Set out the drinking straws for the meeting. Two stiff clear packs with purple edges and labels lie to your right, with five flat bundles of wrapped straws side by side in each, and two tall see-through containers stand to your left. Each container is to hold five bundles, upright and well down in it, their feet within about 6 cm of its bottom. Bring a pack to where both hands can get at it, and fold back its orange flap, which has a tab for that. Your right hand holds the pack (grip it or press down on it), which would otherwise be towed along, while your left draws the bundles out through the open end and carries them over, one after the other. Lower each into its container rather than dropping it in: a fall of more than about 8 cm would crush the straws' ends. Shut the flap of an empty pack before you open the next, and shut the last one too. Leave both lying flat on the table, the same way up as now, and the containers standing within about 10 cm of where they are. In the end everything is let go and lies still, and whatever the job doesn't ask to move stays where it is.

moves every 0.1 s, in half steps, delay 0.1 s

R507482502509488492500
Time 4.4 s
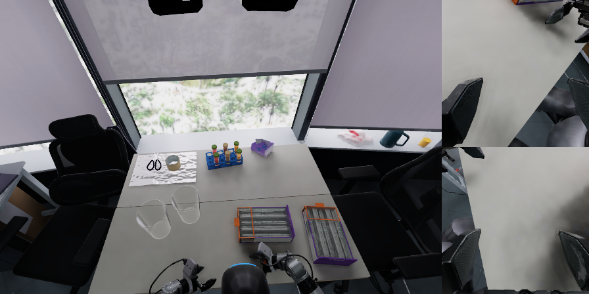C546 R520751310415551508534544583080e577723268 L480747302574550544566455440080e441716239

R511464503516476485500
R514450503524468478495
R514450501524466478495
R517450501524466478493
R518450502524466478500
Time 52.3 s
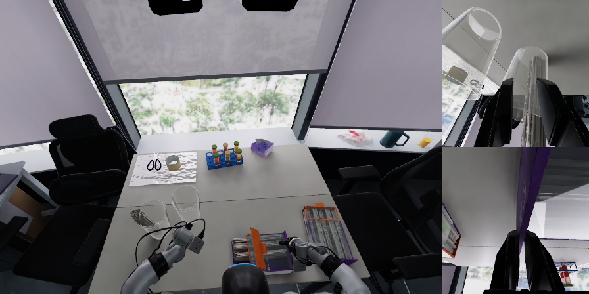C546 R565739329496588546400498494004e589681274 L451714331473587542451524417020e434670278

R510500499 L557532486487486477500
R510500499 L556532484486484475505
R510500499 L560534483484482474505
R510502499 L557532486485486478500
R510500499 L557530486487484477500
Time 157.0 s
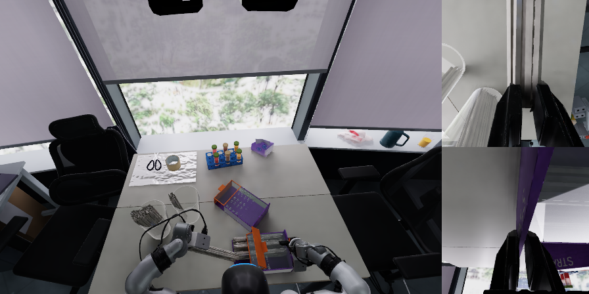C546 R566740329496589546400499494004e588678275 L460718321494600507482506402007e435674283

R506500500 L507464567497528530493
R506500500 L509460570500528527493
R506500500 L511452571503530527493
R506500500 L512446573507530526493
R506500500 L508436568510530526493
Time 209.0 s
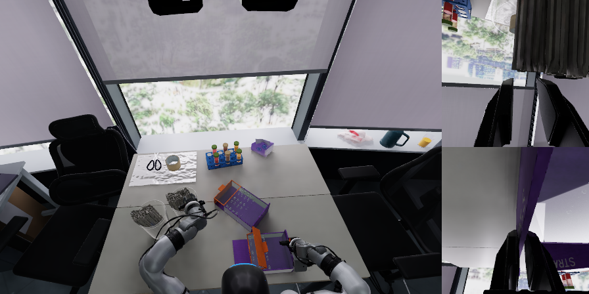C546 R566740329497589546400499494004e588678275 L458696364465548580412512454019e445666293

L549504458484484477506
L557512462481480474506
L571516460479478468508
L571516457478476466505
L570516458478474464506
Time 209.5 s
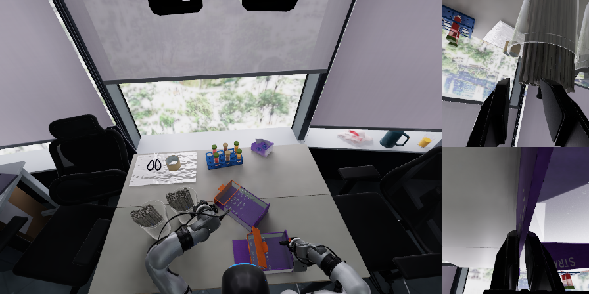C546 R566740329497589546400499494004e588678275 L470698354465565567422519440027e450664296

L568516459478472464500
L566514459478470464506e550480514
L566516459476472465505e552478510
L564518458476470468507
L563526459475470466505
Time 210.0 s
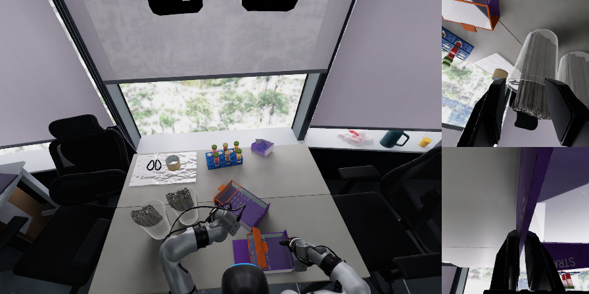C546 R566740329497589546400499494004e588678275 L486702346472582549440525424036e461661300

L566520459476470465506
L566518459476470465500
L568516459478472466506e545494505
L568516459478472466505e544494501
L568518459475470466506
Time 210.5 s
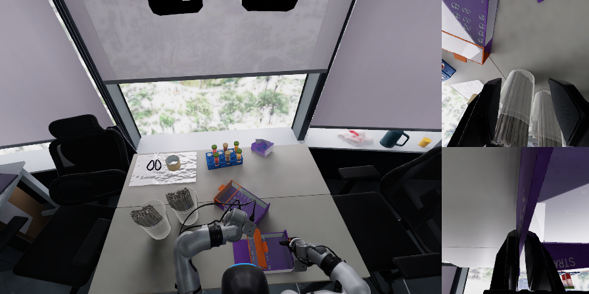C546 R566740329497589546400499494004e588678275 L501706337485594530462523410044e471662303

L567518461475470466500
L570516461476472465506
L570514461478472466505
L570514461478472466507e532518506
L571512462478472466505e532520506
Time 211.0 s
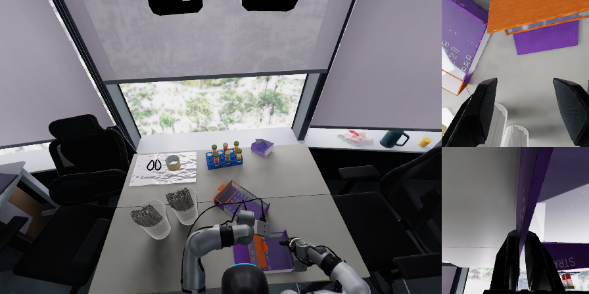C546 R566740329497589546400499494004e588678275 L517710328504599513484513402053e479665305

L570522461476474468506
L567528466477478472500
L551522476484482479500
L536522489492488488500
L527526497497494494500
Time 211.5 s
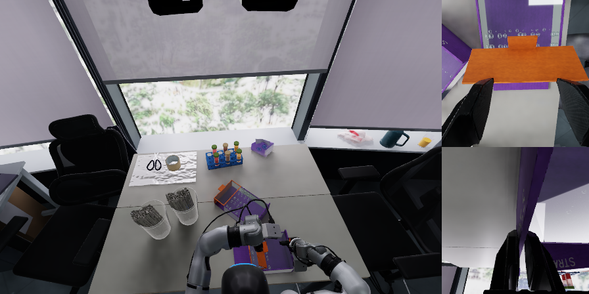C546 R566740329497589546400499494004e588678275 L531716321522598500502499400059e486673307

L521530500
L517526504
L513520505e507504499
L511516503e506496497
L509516498
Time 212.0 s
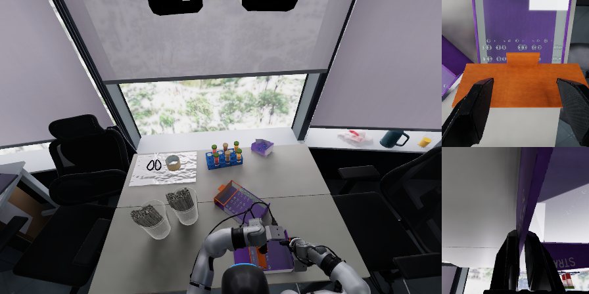C546 R566740329497589546400499494004e588678275 L535722321523597500504499400059e489678307

L509516498
L509516498
L507518499
L504512499
L501506499
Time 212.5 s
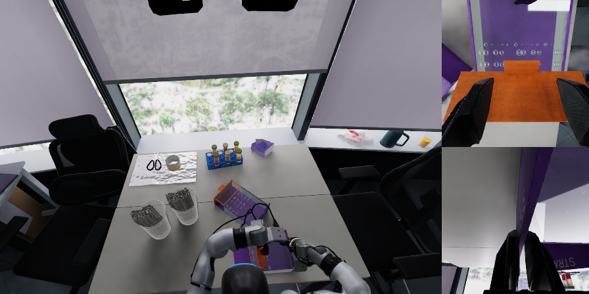C546 R566740329497589546400499494004e588678275 L537725320524597500504499400059e491678307

hold
hold
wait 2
L504518502
L510532505
L514542506500498500500
